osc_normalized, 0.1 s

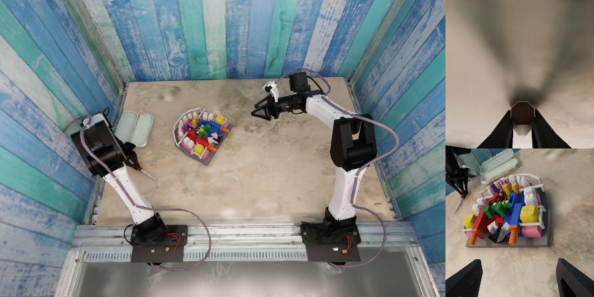R 445 -60 156, 14 89 -43, 87 -32 -39, 59. L 274 434 17, -23 -38 -90, 85 -53 0, 15. Camera -176 59 924, 50 1 -86, -1 -100 -2

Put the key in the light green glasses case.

[0.000, 0.000, 0.000, 0.000, 0.000, 0.000, -0.32, 0.000, 0.000, 0.000, 0.000, 0.000, 0.000, 0.85]
